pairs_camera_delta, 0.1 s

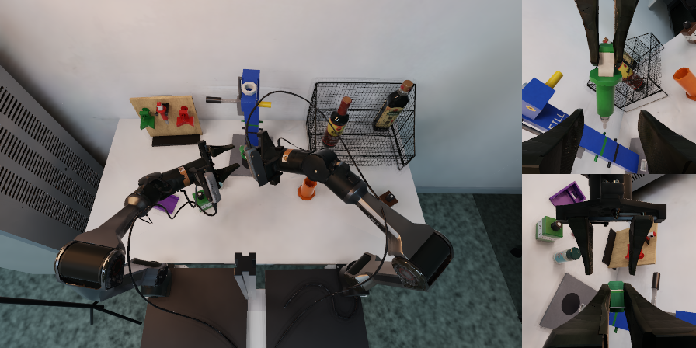R -31 -46 747, -71 -13 69, -25 -87 -42, 14. L -81 -48 792, 86 -38 34, 22 88 42, 50. Camera 965, 2 -46 -89

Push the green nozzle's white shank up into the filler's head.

R: position x=+0 y=+0 z=+0 rotation rx=+0.0 ry=-0.1 rz=+0.0 grip=-13 | L: position x=+14 y=-12 z=+6 rotation rx=+1.2 ry=+2.0 rz=-0.9 grip=+1
